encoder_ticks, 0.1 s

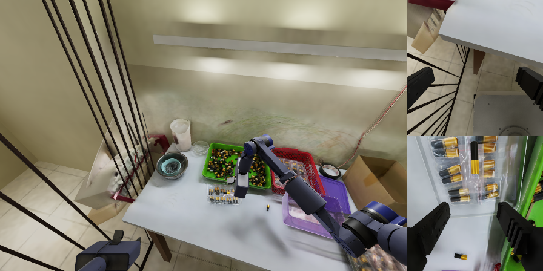R joints -30 87 55 -63 26 97 -51, 595 -168 56, 1 2 -100, 98 -17 0, 46. L joints 91 107 -62 -116 34 70 -19, 377 275 74, 60 -1 -80, 1 -100 2, 82. Base. Camera 173 -1 766, 75 -1 -66, 0 -100 1
1701,3034,2674,1329,2342,3153,1472,46,3082,3261,1348,732,2432,2847,1836,82,0,0,2048

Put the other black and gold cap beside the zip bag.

1649,2925,2674,1218,2399,3164,1531,46,3082,3261,1348,732,2432,2847,1836,82,0,0,2048
